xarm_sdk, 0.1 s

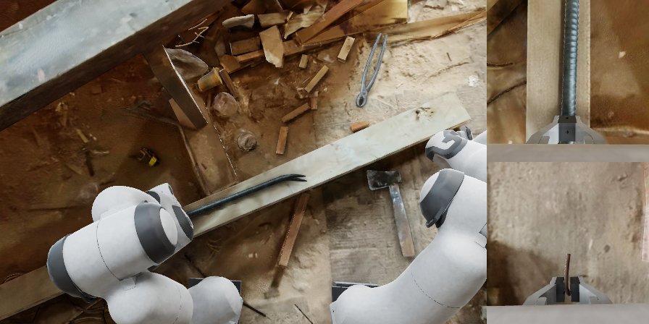R 464 -555 47, -5 1 -100, -99 -12 5, 6. L 255 365 85, -3 -2 -100, 91 42 -4, 0. Camera 152 14 1317, 24 11 -97, 5 -99 -10
right.set_servo_cartesian([463.6, -554.8, 47.1, 177.2, 0.8, -83.2])
right.set_gripper_position(69)
left.set_servo_cartesian([255.0, 365.4, 85.2, -177.8, 0.3, 115.1])
left.set_gripper_position(0)

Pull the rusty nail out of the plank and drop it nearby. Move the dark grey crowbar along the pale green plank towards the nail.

right.set_servo_cartesian([466.5, -554.5, 35.9, 178.5, 0.3, -83.1])
right.set_gripper_position(0)
left.set_servo_cartesian([254.4, 371.6, 80.4, -178.9, 0.3, 113.6])
